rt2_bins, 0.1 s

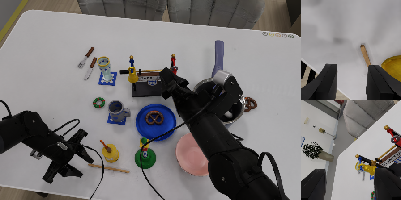R 396 -49 293, 84 49 -24, 7 -54 -84, 50. L 239 177 46, -12 -43 -90, 92 -38 6, 30. Camera 116 -37 698, 49 7 -87, 14 -99 0

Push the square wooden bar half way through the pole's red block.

0 128 128 128 128 128 128 95 129 128 128 126 130 138 159
